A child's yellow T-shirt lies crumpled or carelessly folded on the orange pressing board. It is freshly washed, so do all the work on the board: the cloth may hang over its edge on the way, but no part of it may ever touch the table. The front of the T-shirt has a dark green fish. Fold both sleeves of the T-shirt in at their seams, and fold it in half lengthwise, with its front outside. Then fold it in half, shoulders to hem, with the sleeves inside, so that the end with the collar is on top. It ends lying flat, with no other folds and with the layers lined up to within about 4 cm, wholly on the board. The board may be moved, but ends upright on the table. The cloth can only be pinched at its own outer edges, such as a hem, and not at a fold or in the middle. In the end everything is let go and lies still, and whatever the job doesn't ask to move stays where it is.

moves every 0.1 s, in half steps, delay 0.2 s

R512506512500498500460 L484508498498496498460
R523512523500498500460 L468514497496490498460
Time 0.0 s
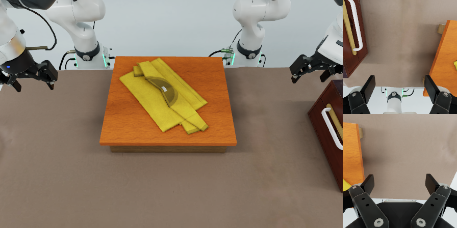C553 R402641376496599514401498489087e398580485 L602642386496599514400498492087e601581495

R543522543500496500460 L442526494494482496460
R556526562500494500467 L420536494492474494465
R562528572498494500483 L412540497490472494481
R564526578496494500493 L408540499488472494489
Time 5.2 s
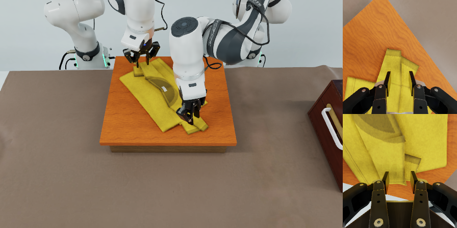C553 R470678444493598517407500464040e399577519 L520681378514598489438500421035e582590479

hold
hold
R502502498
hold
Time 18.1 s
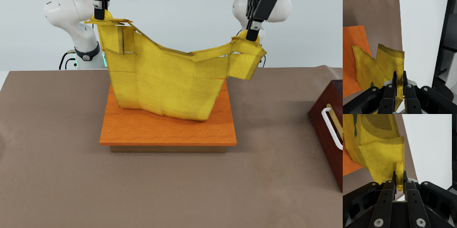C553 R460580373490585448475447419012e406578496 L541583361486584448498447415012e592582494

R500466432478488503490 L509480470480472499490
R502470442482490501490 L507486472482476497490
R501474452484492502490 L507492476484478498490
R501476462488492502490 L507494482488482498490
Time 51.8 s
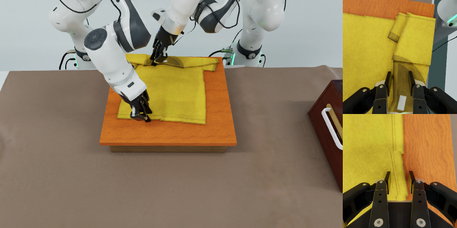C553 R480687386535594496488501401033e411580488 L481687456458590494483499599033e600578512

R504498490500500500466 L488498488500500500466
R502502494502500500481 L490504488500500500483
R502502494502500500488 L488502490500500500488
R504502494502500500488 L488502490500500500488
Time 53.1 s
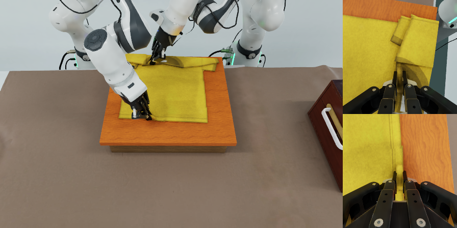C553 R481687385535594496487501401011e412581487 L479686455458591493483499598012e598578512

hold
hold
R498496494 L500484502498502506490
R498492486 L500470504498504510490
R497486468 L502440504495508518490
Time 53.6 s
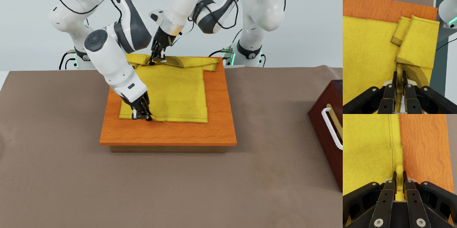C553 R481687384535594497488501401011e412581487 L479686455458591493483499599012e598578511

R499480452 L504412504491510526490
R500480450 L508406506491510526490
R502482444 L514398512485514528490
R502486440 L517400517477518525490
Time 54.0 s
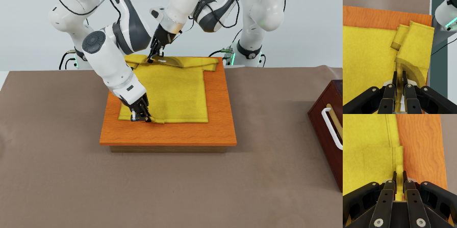C553 R480686381535594497488502401011e414582486 L477681454453588493488501599012e600578512

R502490444 L521424527467518521490
R502494448 L525448535457516517490
R503496458 L529474545450512512490
R503498468 L530492549446510508490
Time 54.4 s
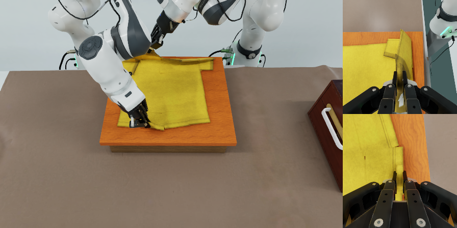C553 R480685374535594497488502401011e417584482 L476668454443582489496511599012e608578515

R503496476 L532502551446506506490
R502496484 L534508551446502504490
R502494488 L535516543446502502490
R502494492 L535526533448502502490
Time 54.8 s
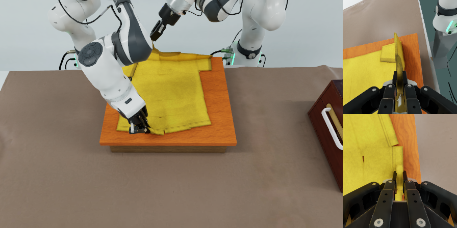C553 R480686370534594497488502401011e420586479 L475667462439575473503535593012e610579523

R502492492 L537520517460500501490
R502490494 L538524503468498501490
R502490494 L536520495472498499490
R502490494 L530518493474498501490
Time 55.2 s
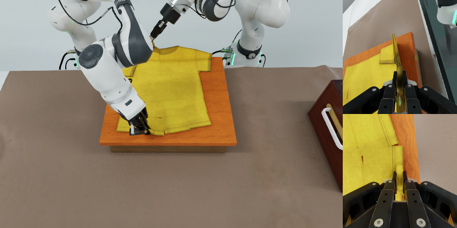C553 R480687370534594498488502401011e421586479 L476671468437567461506554584012e604580536

R502490494 L528518493476496499490
R502492494 L528516493478496501490
R502494496 L528510493484496502490
L530508493484496502490
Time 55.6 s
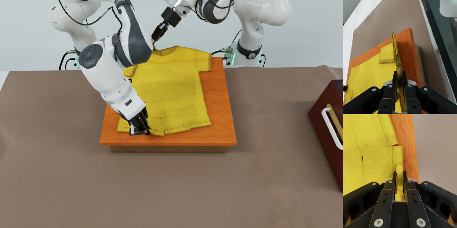C553 R480686369535594497488501401011e421587479 L476675468437564456508562578012e598582542

L530510493484496502490
L528512493482496501490
L528510493484494502490
L528504491486492502490
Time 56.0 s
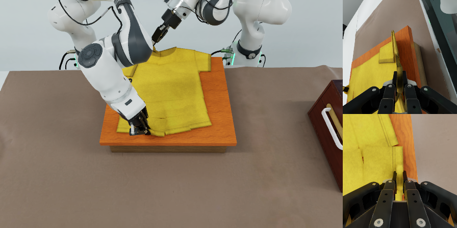C553 R480686369535594497488501401011e421587479 L476677468436562454509565575012e595583545

L528498489488492502490
L528494489490492502490
L528494491492492502490
L528496491492492502490
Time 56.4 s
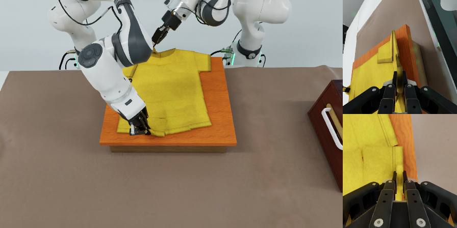C553 R480686369535594497488501401011e421587479 L476678468437561452510568573012e592585548

L524494491492494502490
L518490493492496502490
L510488494494498502490
L502488498
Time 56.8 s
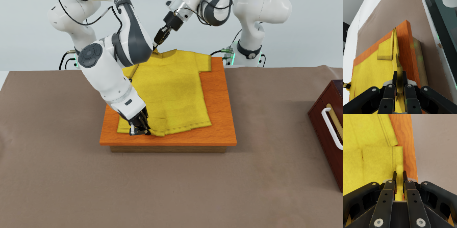C553 R480686369535594497488501401011e421587479 L479679467438560450508568573012e592585550

L496492500
L494496502
L494502502
L494502502
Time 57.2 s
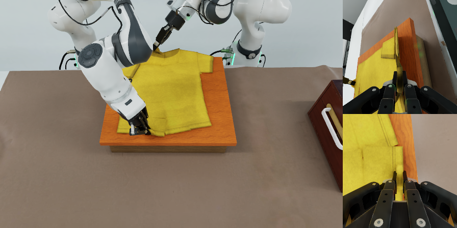C553 R480686369535594497488501401011e421587479 L481678467438558447507571570012e593587554

L494502500
L494502500
L494502500
L494502502
L494502502
L494502502
L494502502
L494502502
L494502502
L496502502
hold
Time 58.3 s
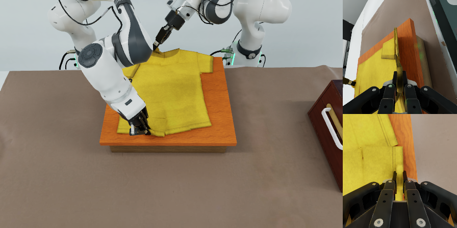C553 R480686369535594497488501401011e421587479 L480677467438558448507571571012e593587553

hold
hold
hold
hold
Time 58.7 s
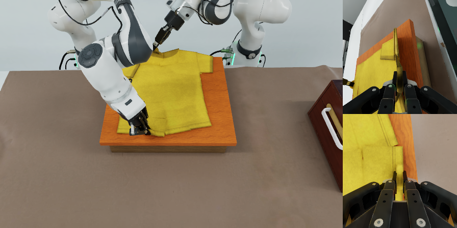C553 R480686369535594497488501401011e421587479 L480678467438559449507569572012e593586552

L502504502498500500522
L502508504498500500522
L502510504498500500522
L502512504498500500513
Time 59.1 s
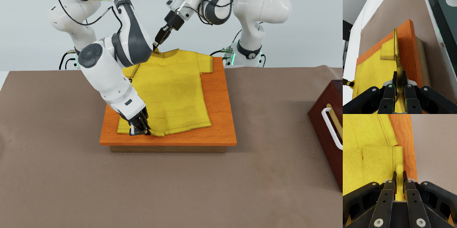C553 R480686369535594497488501401011e421587479 L480678467437559449507570572021e593586552

R498500500 L508502502
R496500500 L514492504
R486500500500504500490 L532468511502498498500
R474500499500508500490 L547446519504498496500
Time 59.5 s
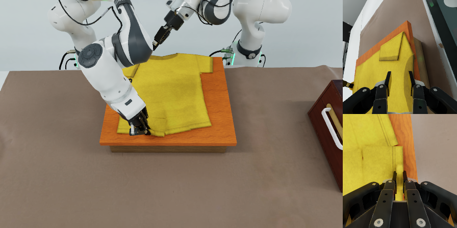C553 R480686369535594497488501401011e421587479 L479678468437559449508570571033e593586552

R474498501500508500490 L549452520504498494500
R472496503500510500490 L556450504510500486500
R472492507500512500490 L563450484517500477500
R476492507502510500522 L567448462525502469500
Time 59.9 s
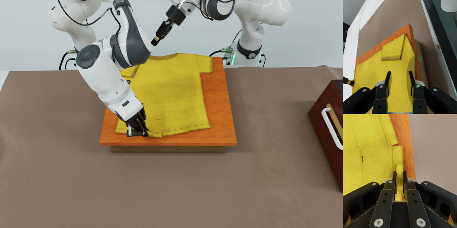C553 R478687368535594495486500401011e420586478 L481673469437562453508566575033e604584548

R482492507502508500522 L561444454533504465500
R486492508502506500522 L555444456537506465500
R490492506502506502514 L551448462539508467500
R488476508502506502500 L563458474535508473500
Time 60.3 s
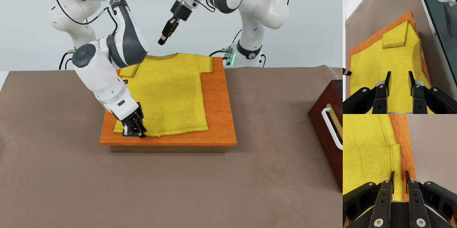C553 R476687368535593494484500401025e419586479 L490667462448576461517554583033e620583537

R484458508 L572468488531508479500
R482452509 L570480502524506487500
R468440513 L578486512520506491500
R455436519506500504500 L585488519518506495500
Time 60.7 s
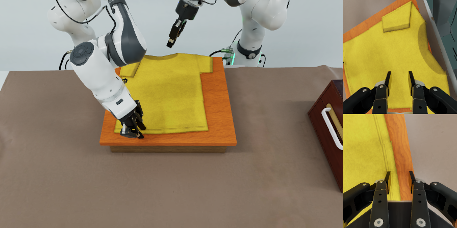C553 R475685367536593493482500402033e418585480 L500662452460588474525538589033e626583530

R443432522506500506500 L593488521516508496500
R451444521506500506500 L577488524514508498500
R437452522506502506500 L581490525514506500500
R425462524508502508500 L587494523512506498500
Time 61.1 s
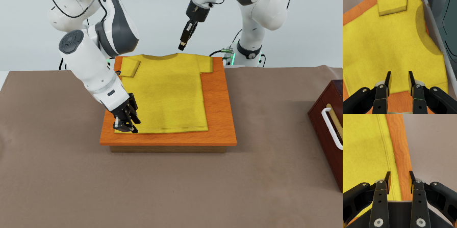C553 R470676368535593493482500402033e413583483 L512661449466592480527530591033e631585530

R409468525510500510500 L597498519514506498500
R421474524508500508500 L581498521510506500500
R419472526508500508500 L583496519510506500500
R415472527508500508500 L587498519510506498500
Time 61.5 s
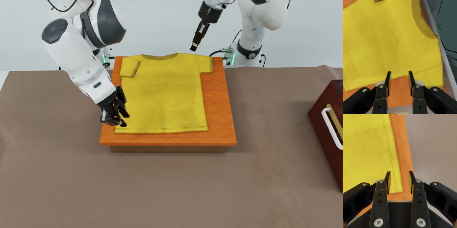C553 R461670370534594495482501402033e408581486 L523660447468594485528525593033e636588533

R405470529510500510500 L598498517510508496500e540540551
R421474526508500508500 L582498517508506498500e535534547
R421474526508500508500 L580494514506506498500
R427476524506498508500 L574494516506506498500
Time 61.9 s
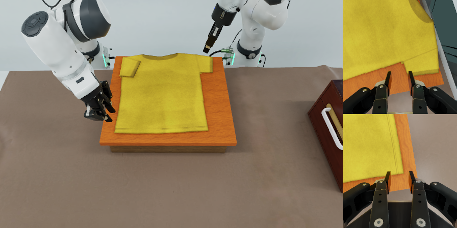C553 R450666372531595498482504402033e403579488 L535661445470595490529519594033e640591536

R429478524506498508500 L569496518506508496500
R433480522506498508500 L563494518504508498500
R441482520506498506500 L551490518504508498500
R453488517504498506500 L537488519502506500500
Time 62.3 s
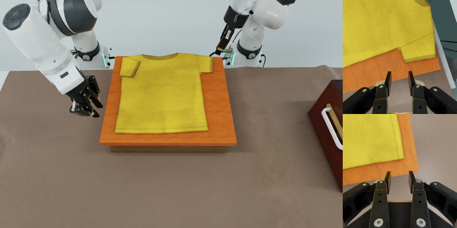C553 R441663373529596500481505402033e399578490 L546661444473596493529515594033e642593540

R460490515504496506500 L531488519502506500500
R464492515504496506500 L527488519502506500500
R464492515504496506500 L527488519502508500500
R464492513504496506500 L525488519502508500500
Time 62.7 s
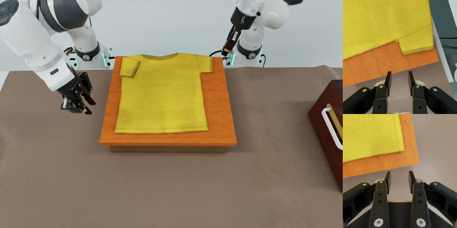C553 R436661375529596501481507402033e396578492 L552661443474596495530513595033e643594541

R462490513502496506500 L525488519502508500500
R462488511502496506500 L525488521502506500500
R468490511502496506500 L521488521500506500500
R474492511502496506500 L515488522500506502500
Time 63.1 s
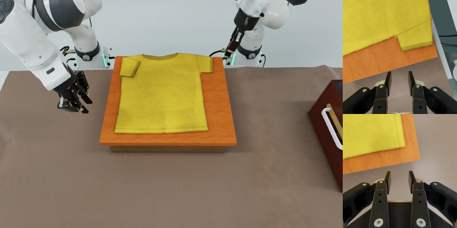C553 R433660375528596501481507402033e396578492 L554661442475597496530512595033e643594541

R478494511502496506500 L509486522500508502500
R480496509502496506500 L507488524500508502500
R482498509504496506500 L505488524500508502500
R482498509504496506500 L505488524500506502500
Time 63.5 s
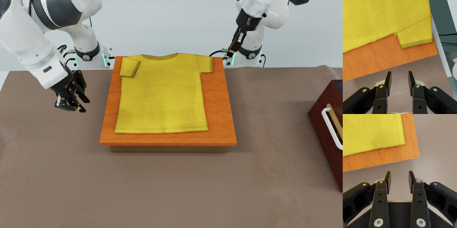C553 R432660375528596501481507402033e395578493 L556661442475597496530511595033e643594542

R484496508 L503488522500506504500
R490494502 L501490518
R494494500 L498496512
R500496498 L496502508
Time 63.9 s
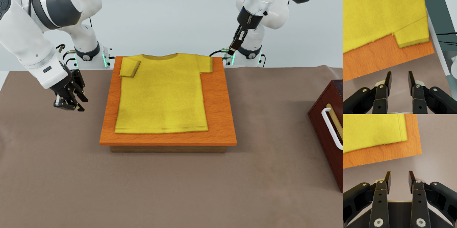C553 R430660377526597503482508402033e395578493 L557660444475597497532512594033e645596543

R502498496 L494508506
L494510504
L494506502
R502502498 L492502500
